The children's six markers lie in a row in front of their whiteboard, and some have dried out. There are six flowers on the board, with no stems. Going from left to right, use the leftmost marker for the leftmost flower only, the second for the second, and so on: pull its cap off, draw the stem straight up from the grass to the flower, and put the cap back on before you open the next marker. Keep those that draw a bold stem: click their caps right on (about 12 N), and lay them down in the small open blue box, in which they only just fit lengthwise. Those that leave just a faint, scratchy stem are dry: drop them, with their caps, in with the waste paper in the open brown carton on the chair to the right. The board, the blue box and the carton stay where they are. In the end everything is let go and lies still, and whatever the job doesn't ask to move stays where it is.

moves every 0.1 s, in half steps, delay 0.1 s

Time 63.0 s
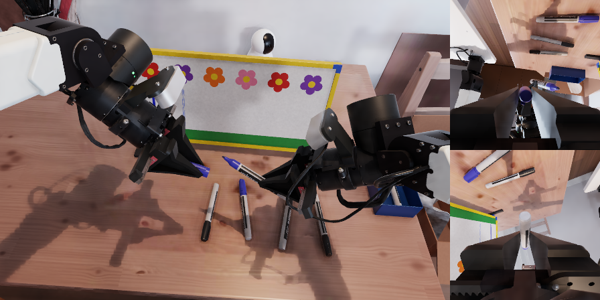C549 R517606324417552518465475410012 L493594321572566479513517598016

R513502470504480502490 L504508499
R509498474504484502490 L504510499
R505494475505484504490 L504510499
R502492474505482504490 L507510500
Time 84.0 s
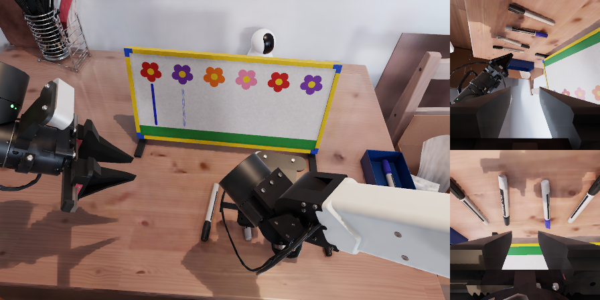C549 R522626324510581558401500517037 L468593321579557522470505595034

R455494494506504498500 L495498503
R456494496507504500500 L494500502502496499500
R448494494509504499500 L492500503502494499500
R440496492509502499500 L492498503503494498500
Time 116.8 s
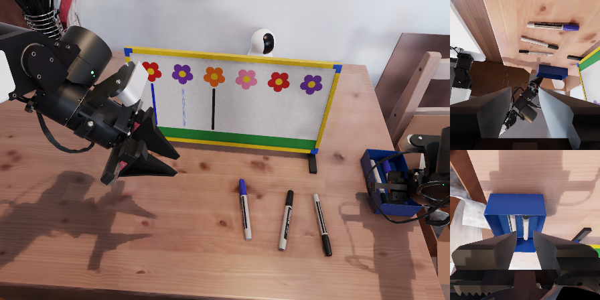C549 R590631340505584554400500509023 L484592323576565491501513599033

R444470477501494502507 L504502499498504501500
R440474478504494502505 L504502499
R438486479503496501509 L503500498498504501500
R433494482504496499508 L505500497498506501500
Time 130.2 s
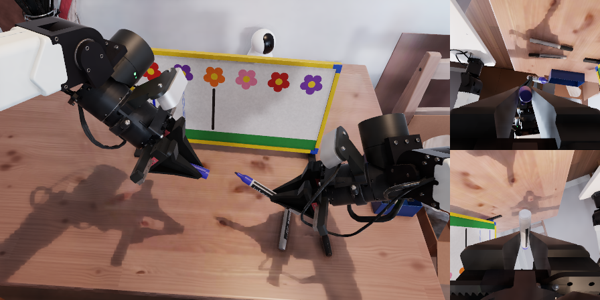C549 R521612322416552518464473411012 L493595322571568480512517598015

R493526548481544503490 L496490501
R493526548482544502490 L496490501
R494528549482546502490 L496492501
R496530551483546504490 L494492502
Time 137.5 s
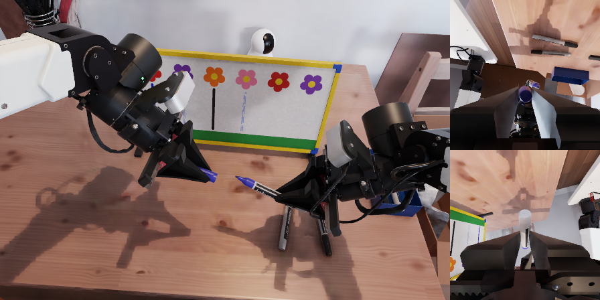C549 R522607318415553509478480405012 L496596320572566478513518597015

R488490482502486503490 L503504501
R491492487501490504490 L503504501
R495492489499494506490
R496492491498496504490
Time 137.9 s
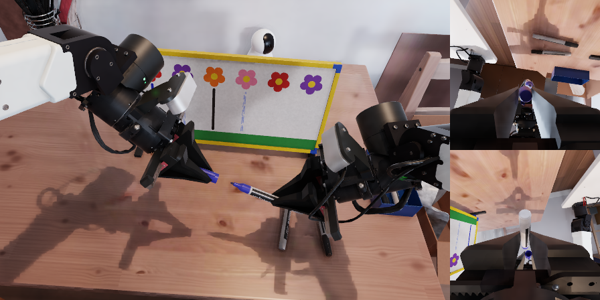C549 R521607317415553505484483403012 L497596320572566478513518597015

R497492492 L499504503
R496492493
R496492493
R497494495
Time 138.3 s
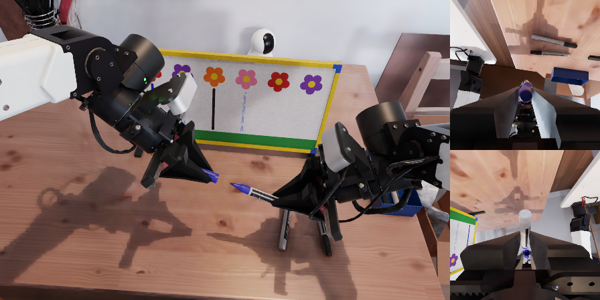C549 R521606316415553504485482403012 L497596321572566479513518598015

R498496497
R499496498
hold
hold
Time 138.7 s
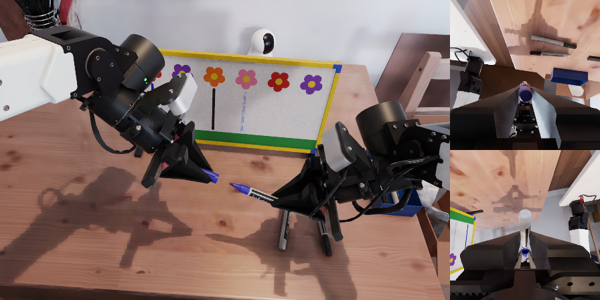C549 R520606316414552503485481403012 L497597321572567479512518598015

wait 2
R498498501 L502500499
R494498502 L506502498
R489496502 L511504498
R488496503 L512506497
R487496506 L513506498
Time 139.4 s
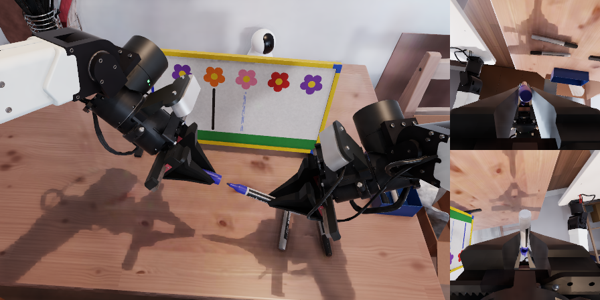C549 R519605316414551502486482403012 L498597320572567479513518598015

R486494507 L513506498
R483492507 L514506500
R484494506 L514508500
R489494505 L512506499
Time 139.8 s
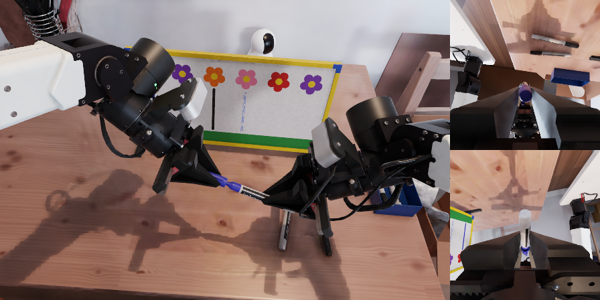C549 R517605316415552503485481403012 L500598320571567479512518598015

R495496503 L506504501
R497494502 L504500499
R497494502 L504500499
R497496502 L504500499
R497494502 L504500499
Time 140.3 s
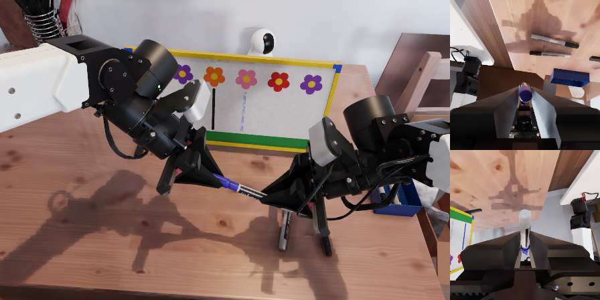C549 R516605317415553503485481403012 L501598320571567480512517598015

R497494502
R497496502
R498496501
hold
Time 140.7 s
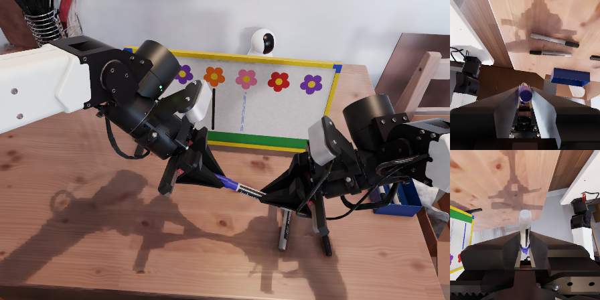C549 R516604317415552503485481403012 L501599320571567480512517598015

hold
hold
hold
R489488498502498506490 L508500494499502498490
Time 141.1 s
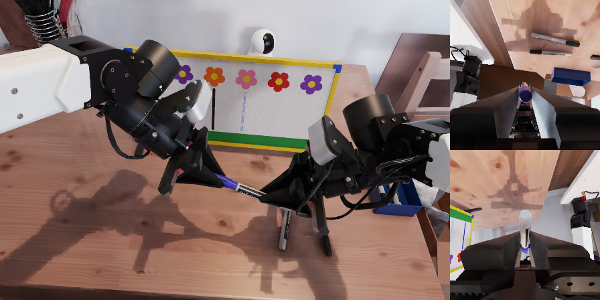C549 R516604317415552503485481403012 L501598320572567479512517598015

R477480498504494509490 L518502491498504497490
R472472494504492514490 L522500486497506495490
R471464493505490518490 L524498482497508492490
R466458492507486522490 L528496477496510491490
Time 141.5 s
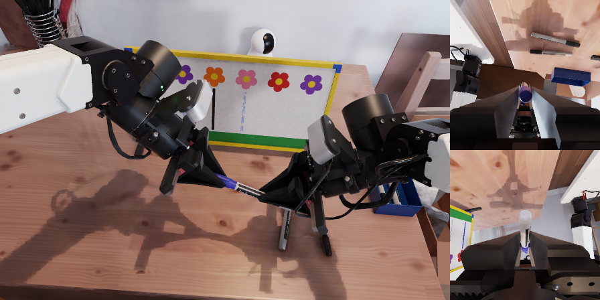C549 R515604317414552503485481403012 L502599320572566479512518598015

R462452489508484526490 L533494473496512491490
R465452490509486525490 L531494475496510491490
R466452489509486525490 L529492476498510489490
R474464493508488519490 L522494483499508491490
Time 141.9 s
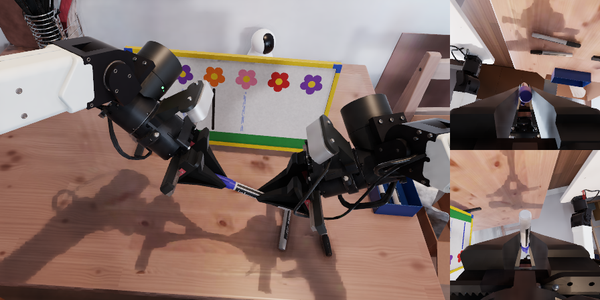C549 R515604317414551503485480403012 L502599320572566479512519598015

R483476497505492511490 L516496487499506496490
R482476495505492511490 L516496487499506496490
R491484497504496507490 L511498491501504497490
R496492498502498503490 L506500494
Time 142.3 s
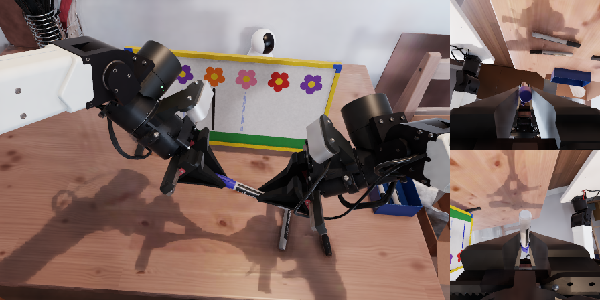C549 R515604317414551503485480403012 L502599320572566479512518598015

R500498500503498501490 L502500496502502499490
R503502501502500499490 L499500498503500501490
R504506499501500497490 L496502501
R508510502501502494490 L492502503502498503490
R511514502500504493490 L490502507
R514518503499504491490 L488502508503498505490
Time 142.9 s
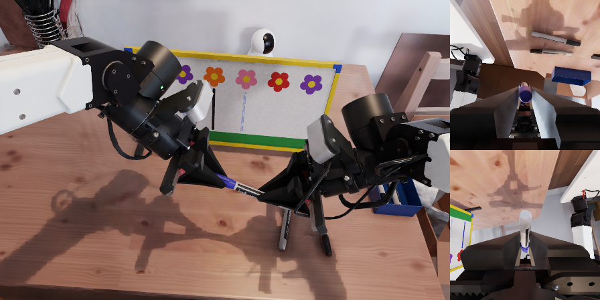C549 R515604317414551503485481403012 L502598320572566479512518598015

R514518503499504491490 L487504506503498505490
R516520502498504489490 L487506506502498506490
R514520503498504489490 L489506505502498506490
R514520500498504489490 L489506505502498506490
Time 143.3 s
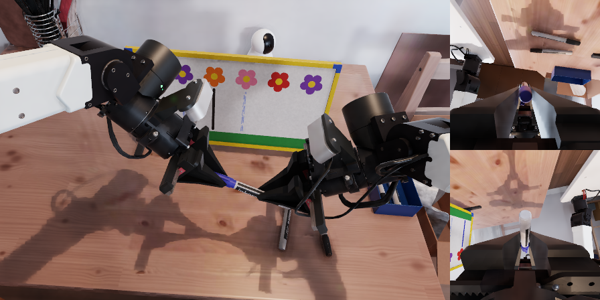C549 R515603317414551503485481403012 L502598320572566479513518598015

R516520502498504489490 L489506505502498506490
R516520502498504489490 L489506505502498506490
R514518503499504491490 L489506502502498506490
R511518502499504491490 L491506504502498506490
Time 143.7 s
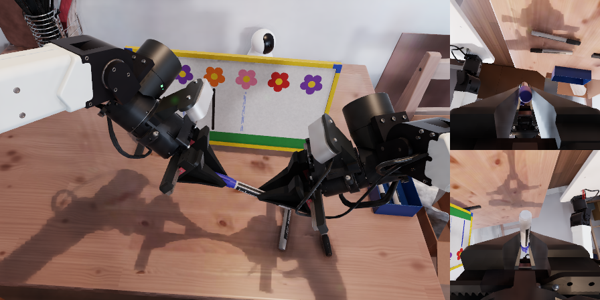C549 R515603317414551503486481403012 L502598320572566479513518598015

R511516502499504491490 L491504504
R511516502499504491490 L489504502
R511516502499506491490 L491506501
R511518502499506491490 L491506504
R511516502499504491490 L491506504
R511516505498504489490 L491506504
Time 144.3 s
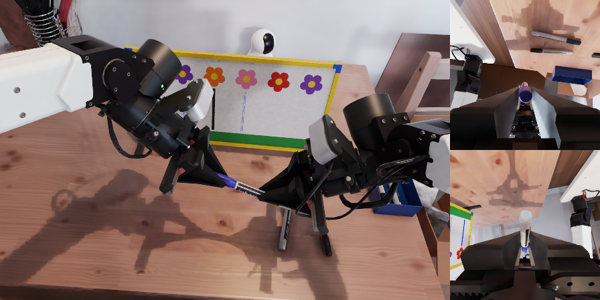C549 R515603317414550503486482403012 L502598320572566479513517598015

R511516502496504491490 L491504504
R511516502499506491490 L491504504
R511516502499504491490 L491506504
R511516505496504491490 L491506504
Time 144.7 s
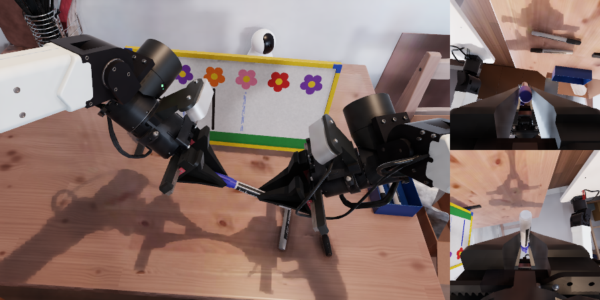C549 R515603317414551503486482403012 L502598320572566479513517598015

R509516503496504491490 L491506504
R511516502497506492490 L491506504
R511516502499506491490 L491504501
R511516502499506491490 L491506501
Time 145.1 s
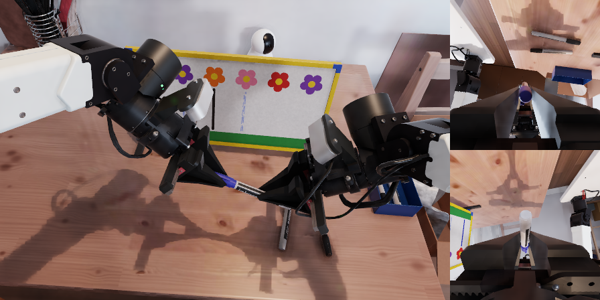C549 R515603317414551503486482403012 L502598320572566479513517598015

R503508501499502496490 L497504499499498503490
R494498502500500500490 L504504495498500501490
R494498502 L504504495498500501516
R496498501 L501502497500500500516
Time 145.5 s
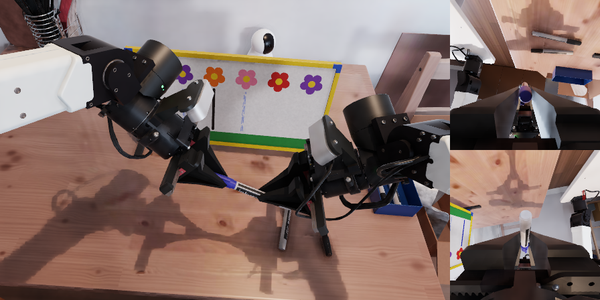C549 R515604317414551503485482403012 L502598320572566478513517598016

R496498501 L502502499500498500512
R491490497499496506490 L509496499
R491490497499496506490 L512494499
R491488497497498507490 L512492499
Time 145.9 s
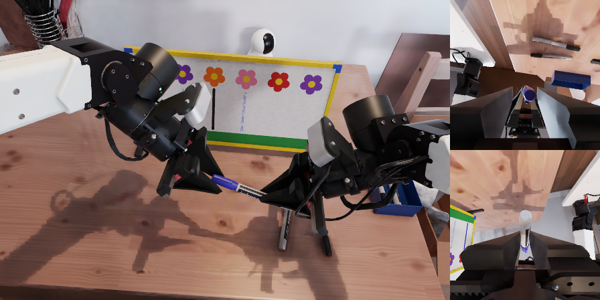C549 R516605317416554504484483403012 L501600319570568479512519598029

R491490497499498506490 L511494498
R510498493 L492490503501502497505
R532508491 L474486505501502497505
R557514498494510499490 L467486505501498497500
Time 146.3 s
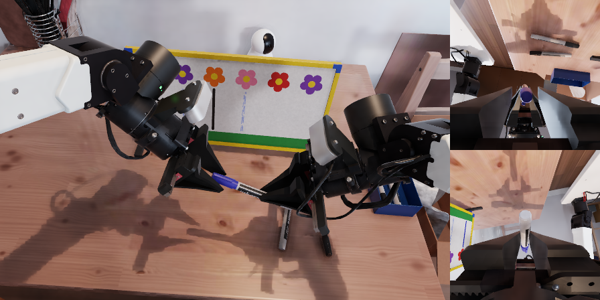C549 R517604317414552504485482403012 L500598320571567479512517598032

R569512507491518494490 L469486501501496497500
R570508511490522492490 L476490499501496497500
R572510510488522489490 L475492502501494497500
R575510512489524488490 L475490502501494497500
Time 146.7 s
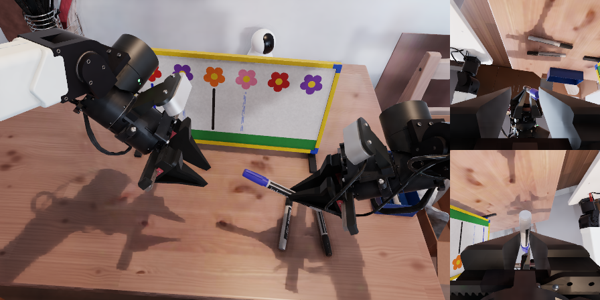C549 R530606319417554512473478406012 L495596321572567482509516598034

R573510512491524489490 L476490504501494497500
R571510513491524489490 L475490502501496497500
R574510513488524489490 L474492501501496497500
R571508513489522488490 L474492501502494496500
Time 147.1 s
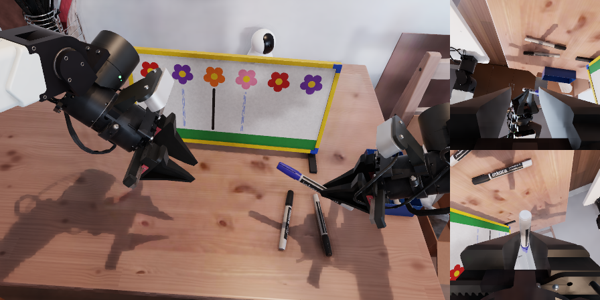C549 R544607322423560521456475414012 L490595322574566486505515599034

R573510512488522489490 L474490501502494496500
R575510512489524491490 L476488504502494496500
R573512512489524491490 L476490504
R573512512488524489490 L486494500
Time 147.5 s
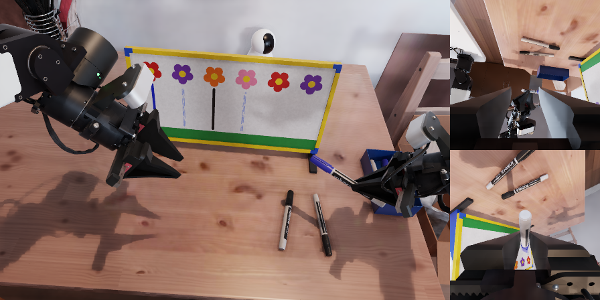C549 R558608325431566529441473424012 L485593323575565491501513599034

R574512513488524489490 L495498496
R572512510489524491490 L501496497
R572514510487526492490
R574514513486526490490
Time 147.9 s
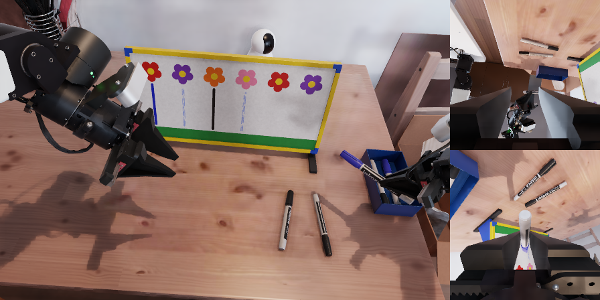C549 R572610328440572536429473435012 L483593323575565491500513599034

R573514512486526490490
R573514512489526491490
R575514512489526491490
R573514512489526491490
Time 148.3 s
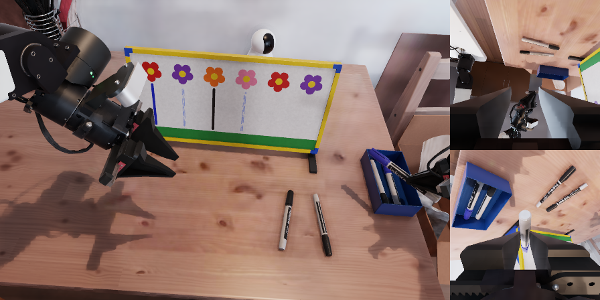C549 R585612331451578539418474450012 L483593323576565491501513599034

R574514513488526489490
R577516514486526490490
R575516512487526492490
R573518509487528492490
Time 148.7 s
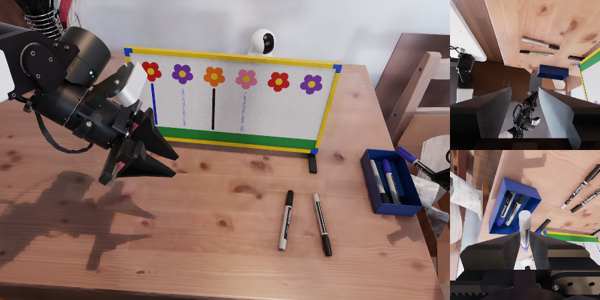C549 R600615335462583541409476465012 L483592323576565491501513599034

R574516511489528491490
R575516512489526491490
R577518514488526489490
R577520514488528489490
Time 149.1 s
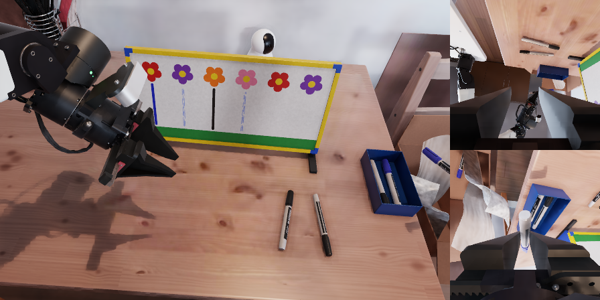C549 R613618337474588541404479482012 L483592323576565491501513599034

R574518511489528491490
R577518511489528491490
R577520511488528489490
R573522509488526489490
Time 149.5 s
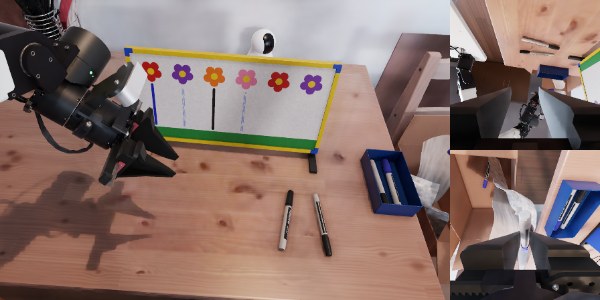C549 R628621340486591538401485500012 L483592323576565491501513599034

R572528510489526491490
R572534510490526492490
R572536510490524492490
R569540510490520492490
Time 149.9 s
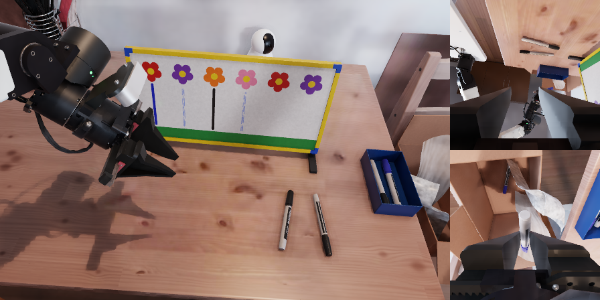C549 R641626343496594534402491515012 L483592323576565491501513599034

R566546509491518494490
R560550508492516496490
R543536503495512496490
R535530503495510496490
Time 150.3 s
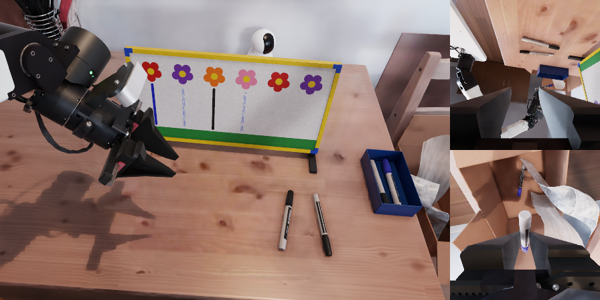C549 R652634345502595530403494525012 L483592323576565491501513599034

R533526507497508495490
R533530502495508496490
R529526500495508496490
R523520499496506498490
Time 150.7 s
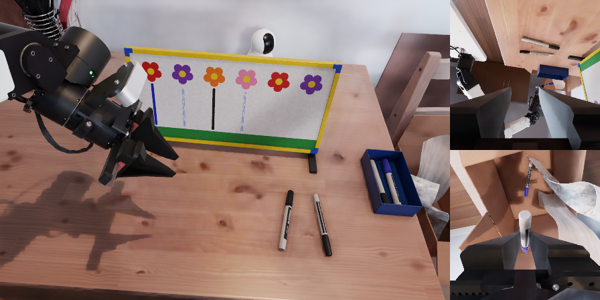C549 R657638347505596529404497529012 L483592323576565491501513599034

R519518499496506498490
R516518499496506498490
R515518497496506498490
R515516497496504498490
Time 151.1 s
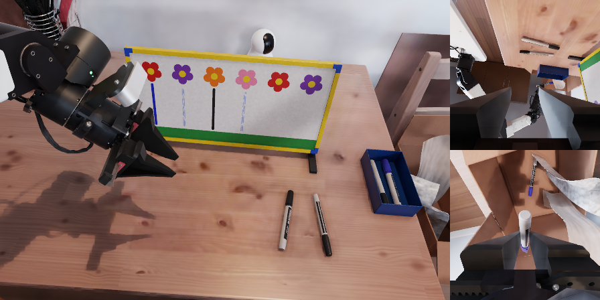C549 R660641348507596528405498531012 L483592323576565491501513599034

R518516498496504498490
R512514497
R506510494
R504506495
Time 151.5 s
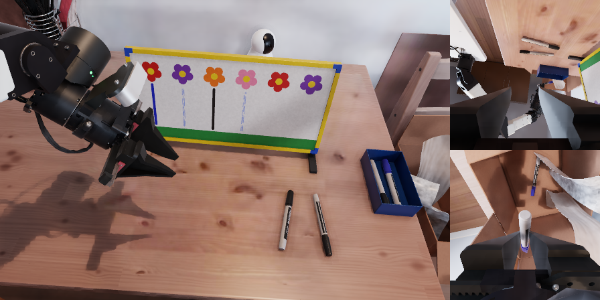C549 R662642348508596527405499532012 L483592323576565491501513599034

R504506495
R504508495
R504508495
R502506496
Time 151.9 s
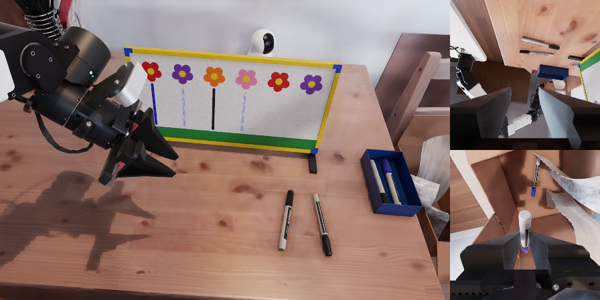C549 R662643348508596527405499532012 L483592323576565491501513599034

R502502496
hold
hold
hold
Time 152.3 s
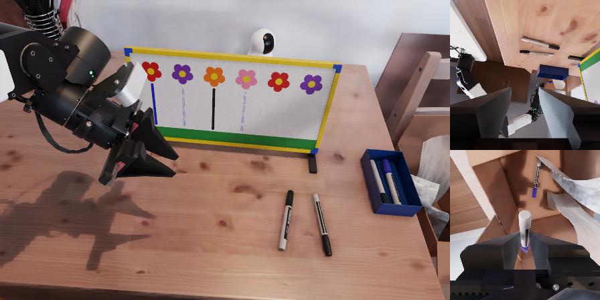C549 R662643348508596526406499533012 L483592323576565491501513599034

hold
R500500500500500500522
R500500500500500500522
R500500500500500500517
hold
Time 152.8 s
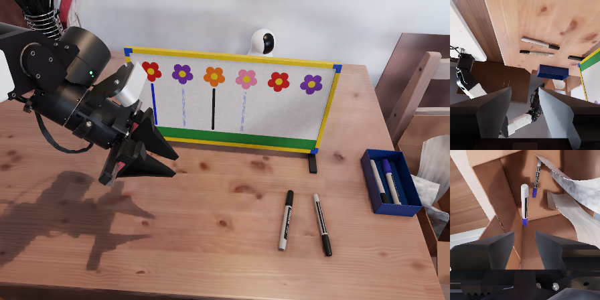C549 R662643348508596526406499533031 L483592323576565491501513599034

hold
hold
hold
R474486498502500499500 L502500499
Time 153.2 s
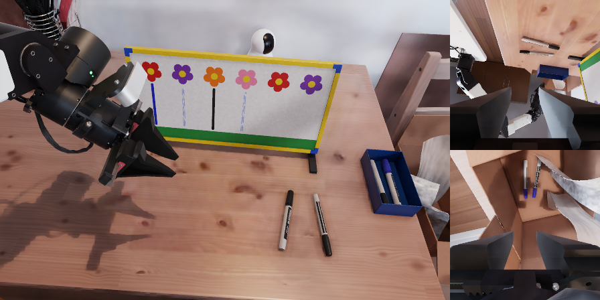C549 R662643348508596526406499533033 L483592323576565491501513599034

R447470497504500499500 L503500501
R435456503508500497500 L504500499
R457470507508498497500 L504500499
R459474503506500498500 L504502499
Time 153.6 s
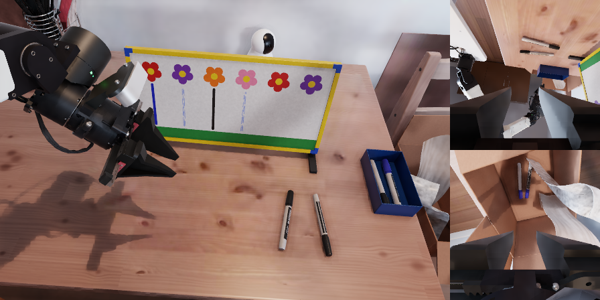C549 R653638346509596528406499533033 L484592322576565490501513599034

R447472497506500498500 L504502502498502501500
R433462501508498497500 L506502501
R457472507506498498500
R458480502506500498500 L503500498
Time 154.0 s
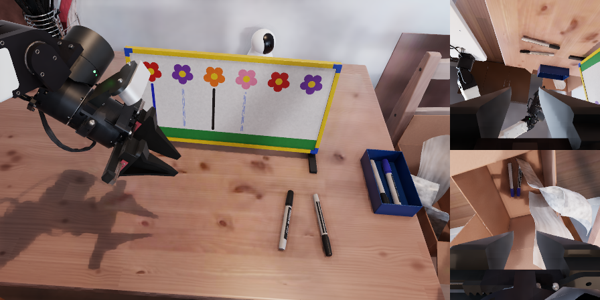C549 R643632346509595531405499532033 L484592323576565490502514599034

R442480496 L503500498499502503500
R427472498508500497500 L504502499498504501500
R453478502505500497500 L502504499
R457486500505500497500 L502504499
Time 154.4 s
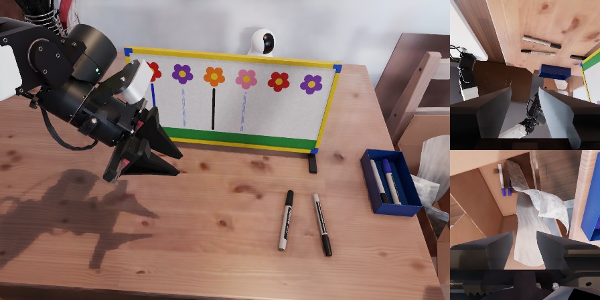C549 R632628345510594534405498531033 L485592323575565488503514599034

R442490496505500497500 L504500499
R426486497508500497500 L504500499501502502500
R453488502506500498500 L504500499
R456492498506502498500 L503502501498502501500
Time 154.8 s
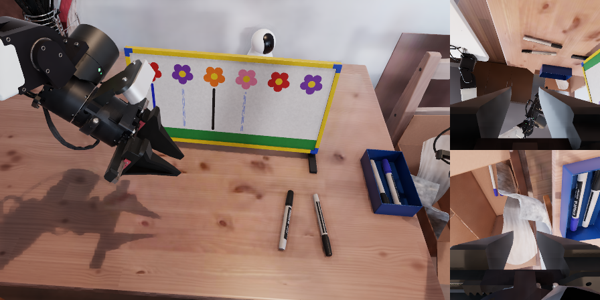C549 R620626344510593536405499531033 L485592323575565488504514599034

R442494496505500497500 L503504501
R426492497508500497500 L502504499499504503500
R452492501506500498500
R456492498506502498500 L503504498
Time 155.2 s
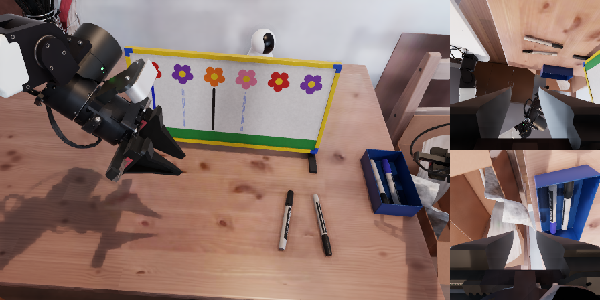C549 R609626342511591539405498530033 L486592323575565487505515599034

R443494494507502496500 L504504499
R426492494508500497500 L503504501498502501500
R454492499506502498500 L501504502
R456492498506502498505 L503502501
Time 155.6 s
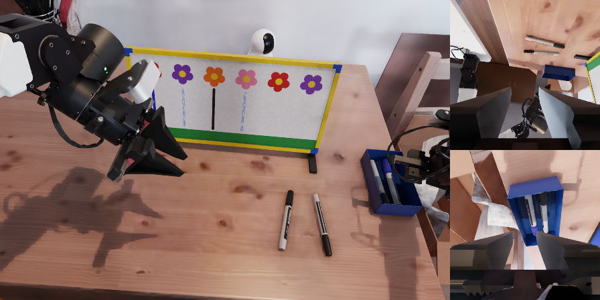C549 R598625341511590542404498529033 L487592323574565485506515599034

R443494494507502496505 L503500501499502503500
R428494493507500496500 L503500501
R456492498506502498500
R456494496506502498500 L502504499499502503500
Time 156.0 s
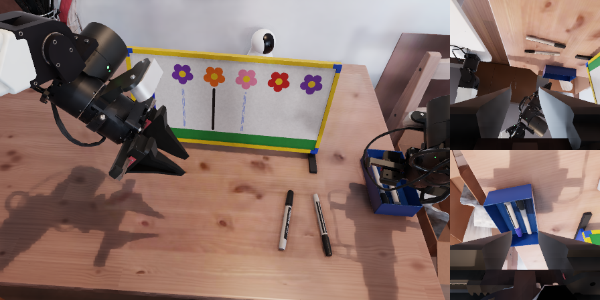C549 R586624340512589545404499529037 L487592323574565485507516599034

R443494490508502497500 L503504501
R429494487508500497500 L503504501499504503500
R457494493508502497500
R458496492508504497500 L502502499
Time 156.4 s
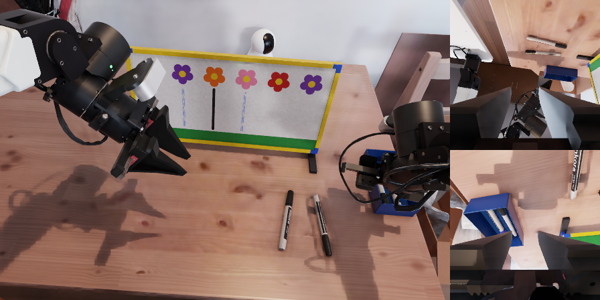C549 R575624337512587547404499528037 L488592323574566483508516598034

R445496486509504496500 L503502501
R430498482509502496500
R457496490508502497500 L501504502499502503500
R459496489509502496500 L503502501
